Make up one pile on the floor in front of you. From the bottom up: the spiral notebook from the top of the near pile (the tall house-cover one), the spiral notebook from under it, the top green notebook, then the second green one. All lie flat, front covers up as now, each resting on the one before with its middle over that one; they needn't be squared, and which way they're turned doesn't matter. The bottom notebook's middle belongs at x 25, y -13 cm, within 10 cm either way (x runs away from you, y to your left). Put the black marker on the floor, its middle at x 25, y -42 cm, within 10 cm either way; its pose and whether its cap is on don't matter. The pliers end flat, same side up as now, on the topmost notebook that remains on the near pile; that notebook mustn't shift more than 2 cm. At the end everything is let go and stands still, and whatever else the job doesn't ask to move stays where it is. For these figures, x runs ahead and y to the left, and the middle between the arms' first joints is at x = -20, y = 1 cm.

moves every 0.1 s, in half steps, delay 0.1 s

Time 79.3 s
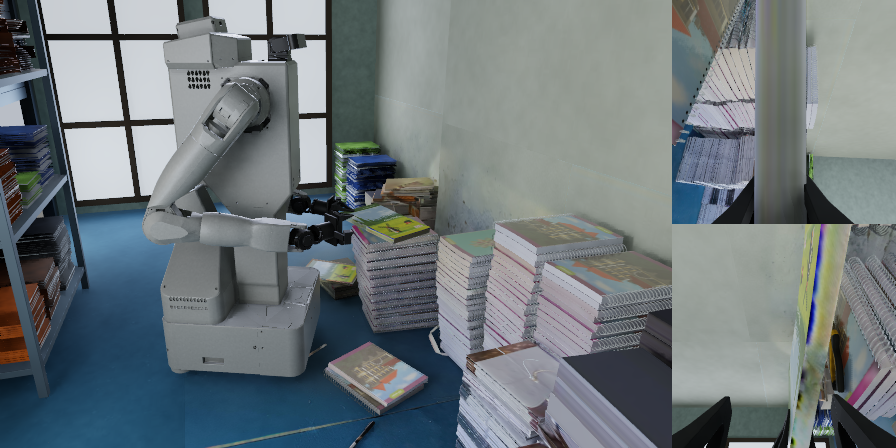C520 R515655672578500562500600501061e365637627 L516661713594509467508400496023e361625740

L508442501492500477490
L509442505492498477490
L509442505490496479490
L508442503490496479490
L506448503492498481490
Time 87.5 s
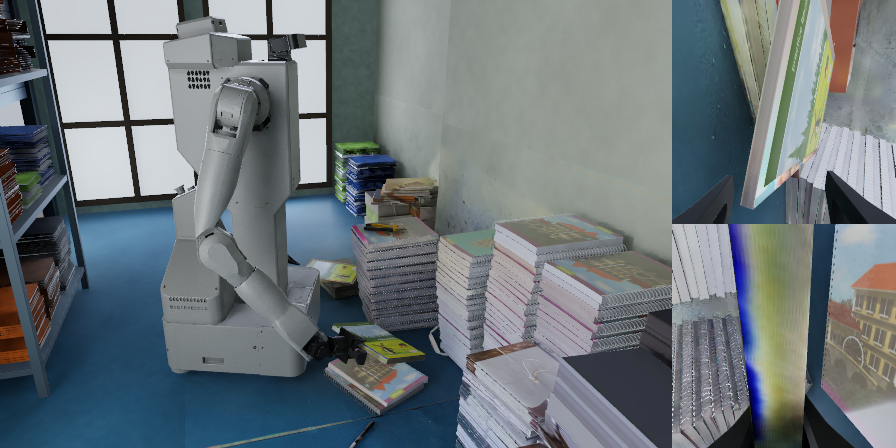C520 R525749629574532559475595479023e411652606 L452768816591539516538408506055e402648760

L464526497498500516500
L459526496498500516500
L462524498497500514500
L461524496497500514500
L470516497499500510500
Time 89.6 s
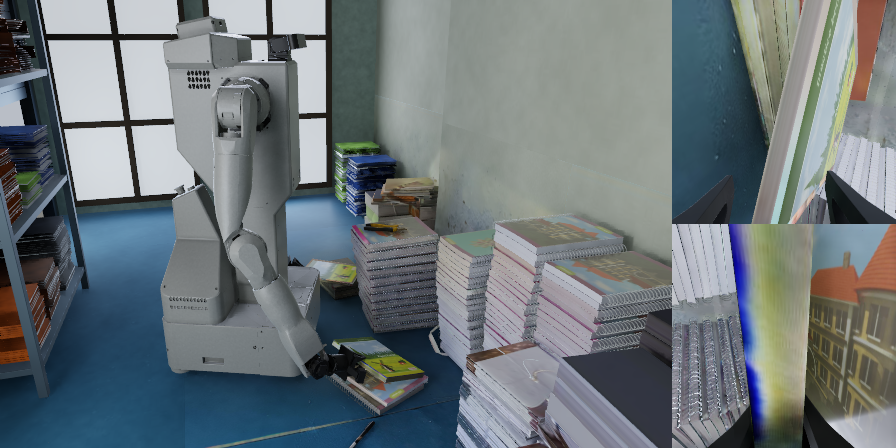C520 R525765627574532559474595480023e431654611 L460773817588545516545411508055e410650762

R490516505495498507518 L516502504502502500460
R488518503493498509517 L508500503502502500460
R486522501491498511530 L504500502502500500460
R484524500491498511521 L502504502500500502470
R480528498491498511531 L502504502500500502470
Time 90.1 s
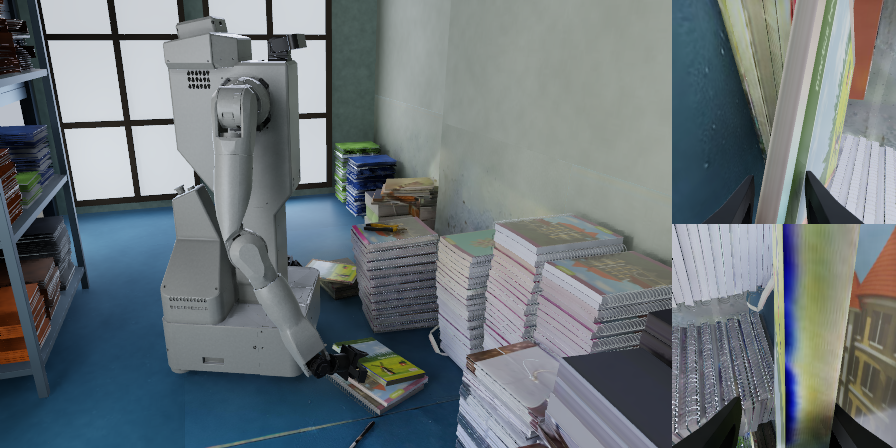C520 R526765627574534558473594479054e431654612 L462773817588544515544410507030e413651763

R478528496491498511521 L506502503500500502470
R471528491489498515521 L504502504
R462528485488498517511 L502504502
R452524482486496517506 L502504502
R441528473484496522500 L502504502
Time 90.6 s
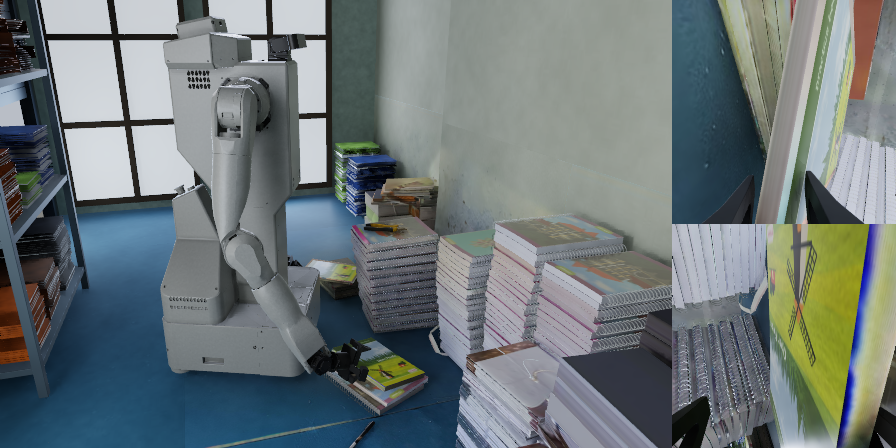C520 R526766628573539556470592476089e428654611 L462773817588544515544410507030e413651763

R439530470484498522500 L502502502
R443528475486498519500 L502502502
R457526488491496515500 L500504502
R469526495491496511500 L502504502
R472530497491496511500 L504502502
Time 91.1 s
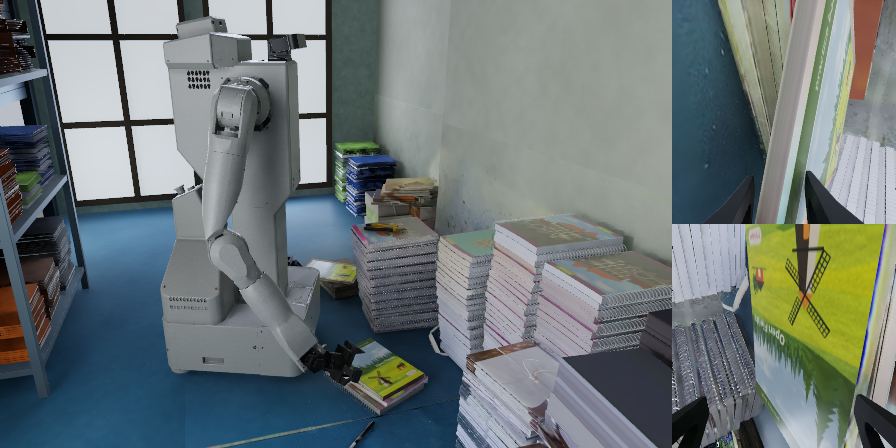C520 R520765622570546554463589472090e418653607 L462773817588544515544410507030e413651763

R470532497491496513500 L504502502
R470532497491496513500
R470532497491496511500
R478520500495498507500
R484516500497498506500
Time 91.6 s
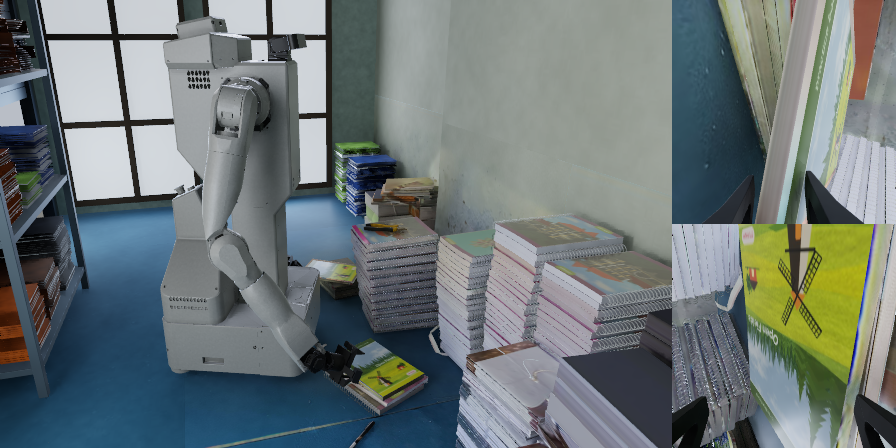C520 R519767622569549553462587469090e419653607 L462773817588544515544410507030e413651763

R490510499
R496504498
hold
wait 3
R498490500 L504492502500500496490
R496480498 L506482503501500492490
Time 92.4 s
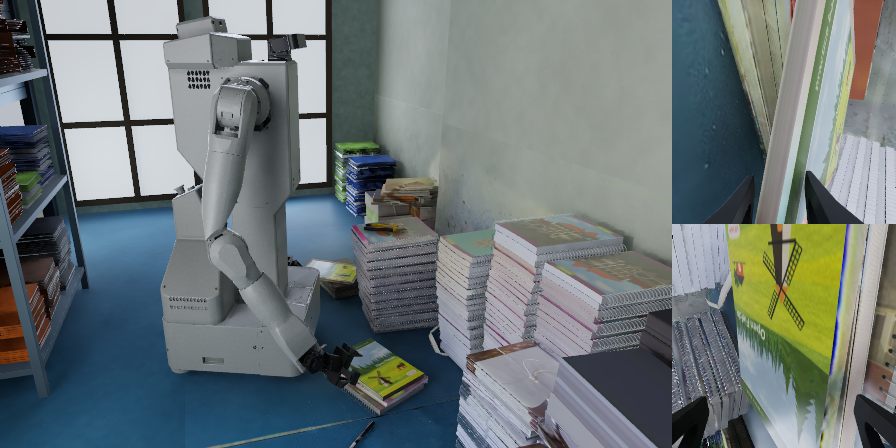C520 R517769622567552553460586468090e417653607 L462773817588544515544410507030e413650763

R489452495 L510458503502500482490
R484432483 L514438503505500469490
R483408494504500496500 L510430499505500465474
R481400512505500493500 L510434499505500469480
R490388539509498489495 L510430501505498467483
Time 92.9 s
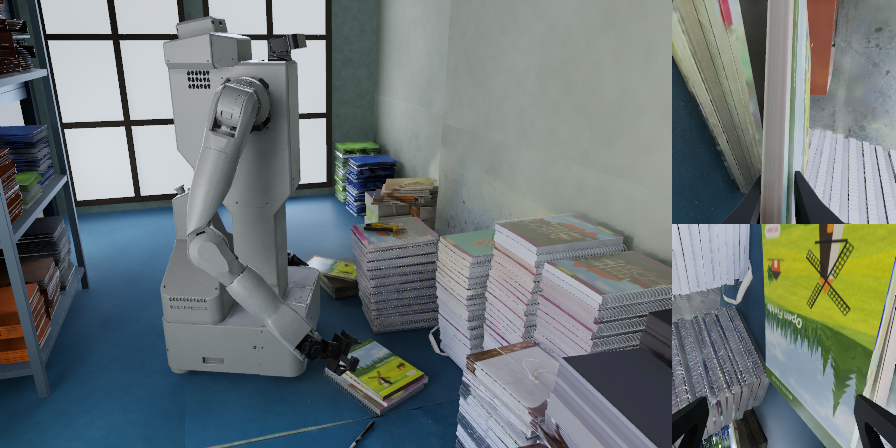C520 R516753622567550554461586468090e403650604 L465763818595528516528404504015e409650762

R495384557511498487495 L506430501505498467486
R500382566515498487495e434486528 L508422499505500467488
R502380566515498487500e441488534 L512404503506500461488
R504380564513500485495 L517388506507500463488
R502380568515498485500 L519380508505500469490
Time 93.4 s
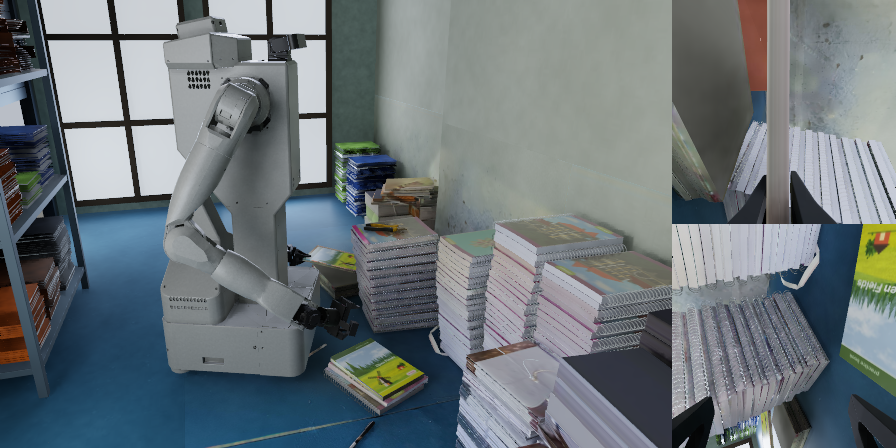C520 R517724634571537559472593475082e387645606 L469749817598510515510400501012e402648758

R502382564515498487495 L522364502504504474490
R506380560513498487500 L522358498504506478490
R508378560513498487495 L526348498502508482490
R506378560513498485500 L530340501502506484490
R506378560515500485495 L534334501502508484490
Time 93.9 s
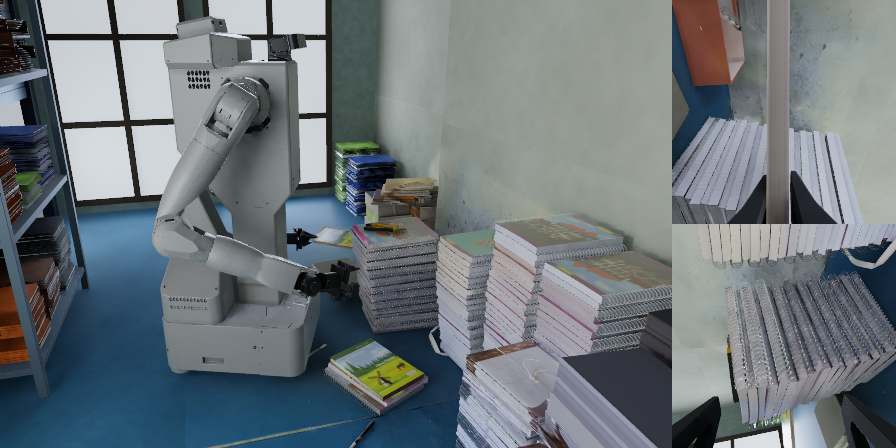C520 R518694651573522565484598485074e378642611 L477723817600503509503400500012e384641750

R506380560515500487500 L534330499502508484490
R506382562513498487500 L535338493502508484490
R508382560513498487500 L537342486500508484490
R507398548511498487495 L543352468498508484490
R504416540511500489495 L546358455500510484490e460468498
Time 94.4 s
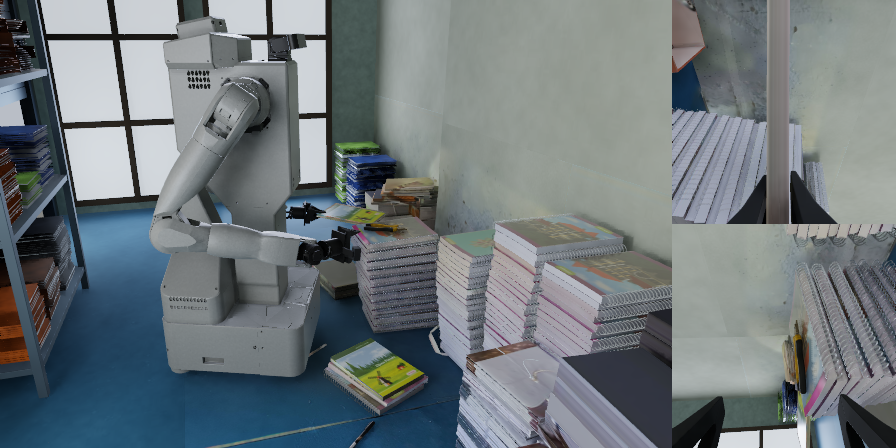C520 R520665666574506567496600495069e374641617 L488692814600504501504400500012e371634744

R502446526507500493500 L549366441500510482490e462468502
R501466514e502500496 L548376433500510484490
R502484504e503500486 L551386423499510486490
R502492500 L558384410496510482490e485486487
R502498496 L552398397496510482490e483484488
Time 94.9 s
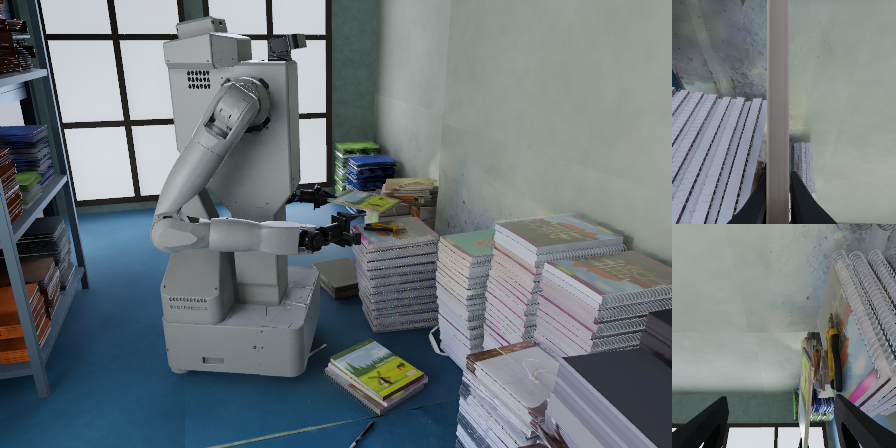C520 R520655672573501568499600500065e373641620 L501670798600504492504400499012e365629742

R504498496 L544410393498512484490
R504498498 L537422398498510484490
L535426398496506484490
L527440387496506484490e488488477
L521448380496508484490e485484487
